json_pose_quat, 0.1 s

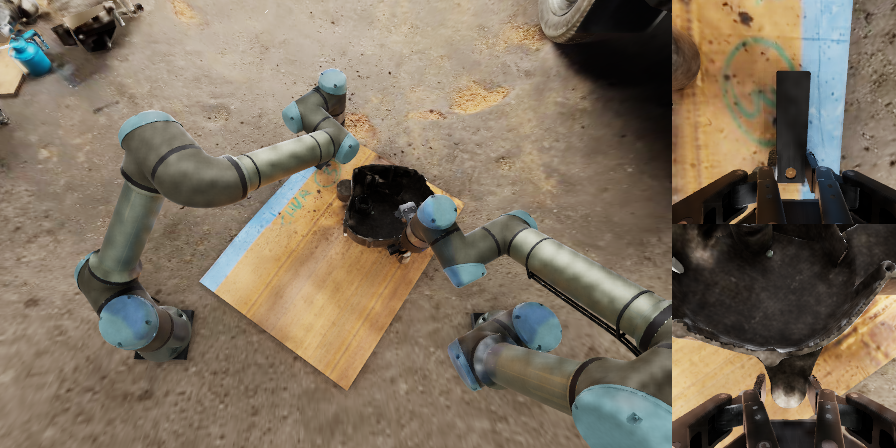R 225 -205 107, 8 4 -100, 36 -93 -1, 46. L 607 8 56, 0 0 -100, 55 83 0, 31. Camera -142 3 1117, 41 -1 -91, 1 -100 1
{"right": {"position": [0.225, -0.205, 0.107], "rotation": [0.014, -0.982, -0.182, -0.043], "gripper": 0.046}, "left": {"position": [0.607, 0.008, 0.056], "rotation": [0.000, 0.290, 0.957, 0.001], "gripper": 0.031}}

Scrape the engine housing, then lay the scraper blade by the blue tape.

{"right": {"position": [0.226, -0.205, 0.104], "rotation": [0.015, -0.982, -0.182, -0.047], "gripper": 0.012}, "left": {"position": [0.607, 0.006, 0.054], "rotation": [0.000, 0.290, 0.957, 0.000], "gripper": 0.000}}
